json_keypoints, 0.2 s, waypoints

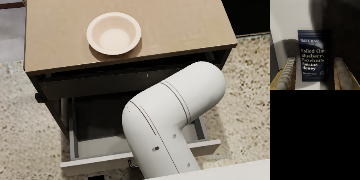R 555 -112 -430, 0 0 -100, 100 1 0, 84. Camera 152 39 690, 48 -8 -88, -16 -99 0
{"arm": {"points": [555.2, -111.5, -309.9, 503.3, -112.5, -430.0, 607.1, -111.6, -429.9]}}

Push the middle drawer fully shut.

{"arm": {"points": [554.3, -112.4, -308.9, 502.6, -113.2, -429.0, 606.2, -112.7, -428.9]}}
